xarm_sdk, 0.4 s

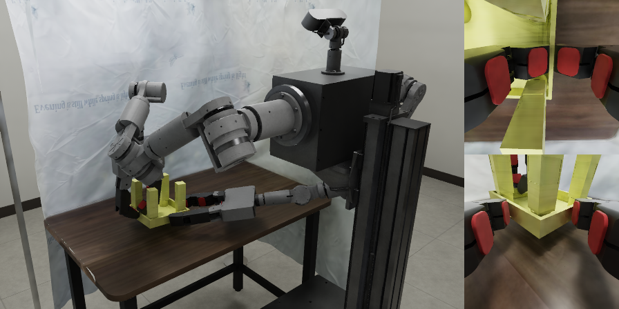R 419 287 59, 69 70 -18, 71 -70 -1, 106. L 475 398 53, 1 2 -100, 5 100 2, 2. Camera -774 1028 784, 72 -60 -34, -64 -77 0
right.set_servo_cartesian([419.4, 287.5, 59.0, -175.5, -79.7, 40.9])
right.set_gripper_position(850)
left.set_servo_cartesian([475.4, 398.2, 53.2, 179.0, 0.3, 177.3])
left.set_gripper_position(14)

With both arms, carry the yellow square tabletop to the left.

right.set_servo_cartesian([427.3, 299.6, 32.3, -175.1, -76.3, 40.6])
left.set_servo_cartesian([482.8, 409.2, 24.2, 179.0, 0.2, 177.6])
left.set_gripper_position(0)
